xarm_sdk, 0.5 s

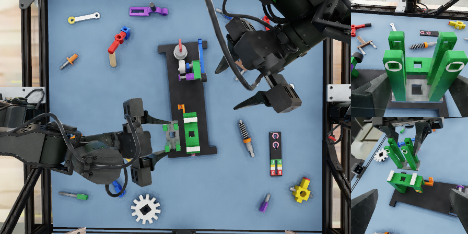R 53 -91 254, -50 62 -61, 87 39 -31, 80. L -55 39 168, 8 -85 -52, -99 -11 2, 60. Camera 4 2 697, -2 3 -100, 0 -100 -3
right.set_servo_cartesian([53.2, -91.5, 254.3, -152.6, -46.8, 93.3])
right.set_gripper_position(850)
left.set_servo_cartesian([-54.6, 39.4, 167.6, 177.7, -58.8, -81.6])
left.set_gripper_position(636)

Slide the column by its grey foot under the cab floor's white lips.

right.set_servo_cartesian([53.2, -91.5, 254.5, -152.6, -46.8, 93.2])
left.set_servo_cartesian([-59.1, 37.0, 172.2, 180.5, -59.9, -84.5])
left.set_gripper_position(201)
